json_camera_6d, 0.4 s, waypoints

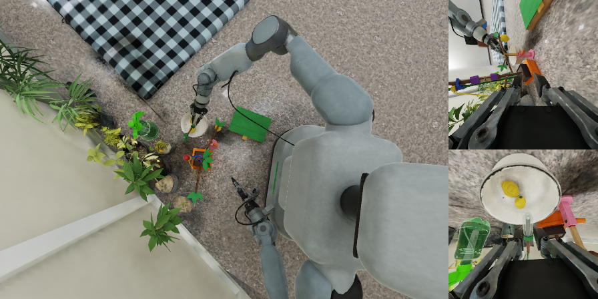R -162 -143 1147, -30 65 69, 90 44 -2, 20. L 47 155 1066, -47 -69 55, 35 43 83, 23. Camera 1251, -1 -6 -100
{"right": {"position": [-0.162, -0.143, 1.147], "rotation": [0.321, -0.615, 0.721, 0.897, 0.441, -0.024], "gripper": 0.020}, "left": {"position": [0.047, 0.155, 1.066], "rotation": [0.811, -0.584, -0.038, 0.347, 0.428, 0.835], "gripper": 0.023}}

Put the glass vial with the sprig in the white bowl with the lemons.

{"right": {"position": [-0.164, -0.139, 1.171], "rotation": [0.319, -0.614, 0.722, 0.898, 0.440, -0.022], "gripper": 0.000}, "left": {"position": [0.047, 0.155, 1.066], "rotation": [0.810, -0.585, -0.037, 0.347, 0.428, 0.834], "gripper": 0.024}}
